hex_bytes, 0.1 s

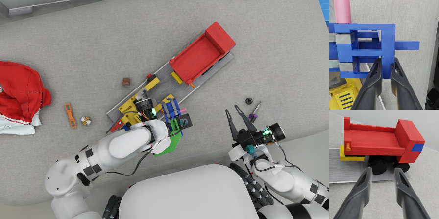R 174 839 70, -40 22 89, 86 -26 44, 21. L 28 889 34, 47 87 17, 34 0 -94, 9. Camera 1023, 1 100 9, 100 -1 0

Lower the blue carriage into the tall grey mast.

8577EA8488188EF71D792800800800800800800FFF
